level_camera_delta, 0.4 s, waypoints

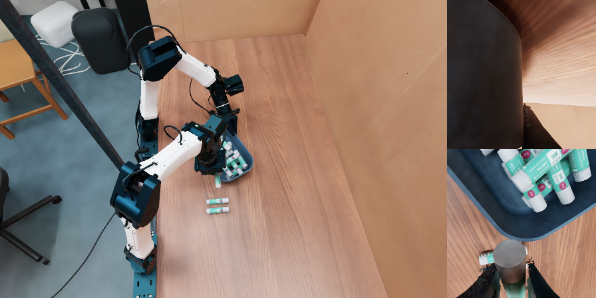R -30 914 436, 24 97 -3, 97 -24 2, 18. L 35 976 638, 35 66 -67, 82 13 56, 4. Camera 1034, -1 87 50, 100 1 0

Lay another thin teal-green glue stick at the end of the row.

R519493436492592521495 L498504499501501501496
